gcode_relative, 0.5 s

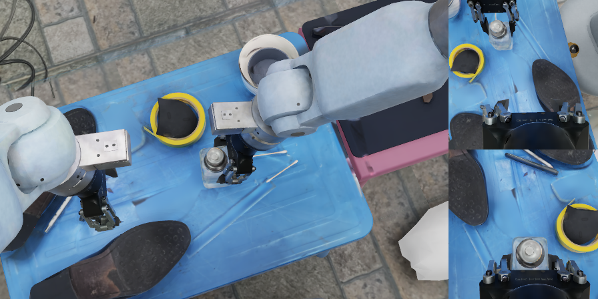R 412 -82 57, 11 32 -94, 94 -33 0, 54. L 405 91 177, -6 -16 -99, -94 35 0, 70. Camera 123 54 1196, 26 -13 -96, -46 -89 0

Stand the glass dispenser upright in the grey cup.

T1 G91 G1 X11.1 Y-14.4 Z79.4 A0.1 B-0.1 C1.0 S12.4
T2 G91 G1 X0.0 Y0.0 Z0.0 A0.0 B0.0 C0.0 S70.4
